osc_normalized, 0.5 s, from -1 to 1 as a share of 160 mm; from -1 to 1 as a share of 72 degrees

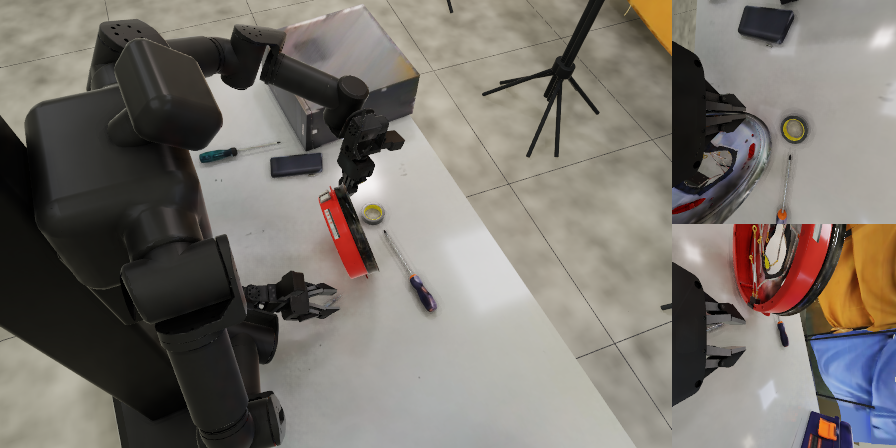R 259 -134 74, 87 -17 -46, -25 -96 -11, 36. L 406 116 117, -30 -10 -95, 19 -98 5, 6. Camera 81 -566 1189, 21 48 -85, 92 -39 0

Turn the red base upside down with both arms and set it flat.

[0.004, 0.399, 0.058, -0.123, -0.344, -0.045, 0.30, 0.000, 0.002, -0.002, 0.000, 0.000, 0.000, 1.00]
